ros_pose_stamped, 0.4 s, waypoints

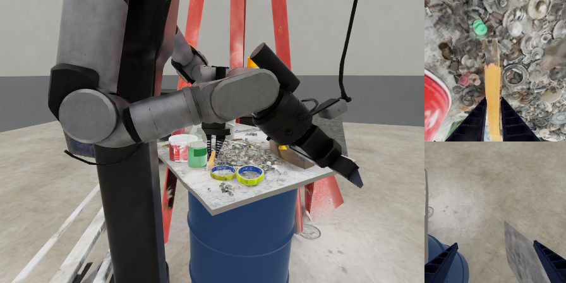R 441 -232 104, 79 10 -60, 14 -99 2, 103. L 197 138 19, -2 0 -100, 98 -20 -2, 21. Camera 129 -661 314, 8 95 -29, 100 -8 0
right_pose: {position: {x: 0.4408, y: -0.2316, z: 0.1042}, orientation: {x: -0.892, y: -0.067, z: -0.447, w: 0.022}}
right_gripper: {position: 0.1034}
left_pose: {position: {x: 0.1968, y: 0.1382, z: 0.0189}, orientation: {x: -0.774, y: -0.633, z: 0.008, w: 0.004}}
left_gripper: {position: 0.0207}

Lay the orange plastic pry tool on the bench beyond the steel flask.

left_pose: {position: {x: 0.2879, y: 0.1971, z: 0.1164}, orientation: {x: -0.897, y: -0.439, z: 0.019, w: 0.038}}
left_gripper: {position: 0.0000}
